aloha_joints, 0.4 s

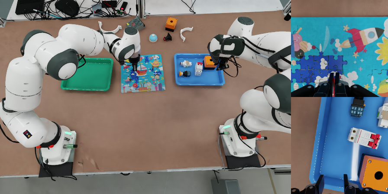R joints -36 -24 52 -157 30 137 -107, 370 -449 152, 0 0 -100, 99 14 0, 36. L joints -47 38 1 -104 -1 141 -136, 454 66 33, 0 0 -100, 100 2 0, 6. Camera -233 9 1076, 41 0 -91, -4 -100 -1
[-0.815, 0.661, 0.012, -1.809, -0.022, 2.455, -2.378, 0.07, -0.636, -0.420, 0.909, -2.742, 0.518, 2.398, -1.870, 0.40]

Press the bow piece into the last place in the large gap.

[-0.822, 0.691, 0.013, -1.796, -0.022, 2.473, -2.389, 0.06, -0.636, -0.420, 0.909, -2.742, 0.518, 2.398, -1.870, 0.40]
